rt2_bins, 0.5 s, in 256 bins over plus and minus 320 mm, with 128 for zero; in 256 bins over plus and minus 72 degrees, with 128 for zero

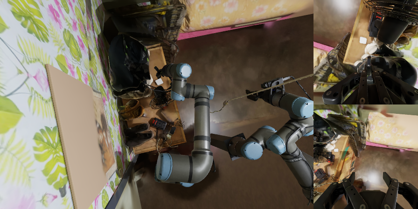R 372 -288 430, 48 -1 -88, -2 -100 0, 88. L 697 140 256, 35 28 -90, -33 93 16, 15. Camera 390 283 1419, 10 -4 -99, -36 -93 0

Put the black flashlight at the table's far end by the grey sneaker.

0 128 128 128 128 128 128 0 168 114 87 130 123 128 254
